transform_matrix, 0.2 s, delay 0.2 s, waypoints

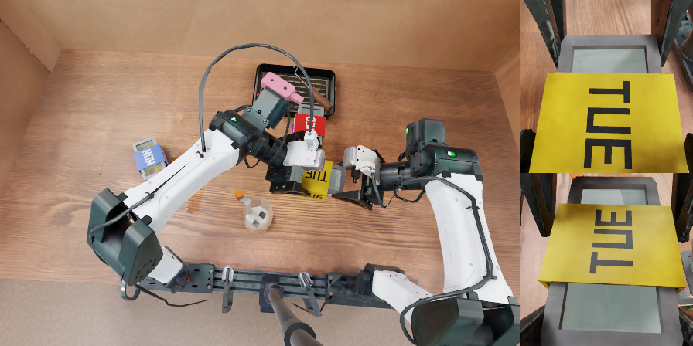R 218 -139 236, 13 75 -65, 99 -17 0, 70. L 231 -64 234, -15 -77 -63, -98 19 0, 94. Camera -19 39 858, 37 1 -93, 6 -100 1
right matrix: 0.103 0.986 0.129 0.218 0.638 -0.165 0.753 -0.139 0.763 0.005 -0.646 0.236; gripper: 0.070
left matrix: -0.112 -0.983 -0.147 0.231 -0.616 0.185 -0.766 -0.064 0.780 0.005 -0.626 0.234; gripper: 0.094

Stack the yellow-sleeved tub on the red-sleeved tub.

right gripper: 0.030
left matrix: -0.113 -0.982 -0.150 0.232 -0.620 0.188 -0.761 -0.054 0.776 0.007 -0.631 0.238; gripper: 0.095
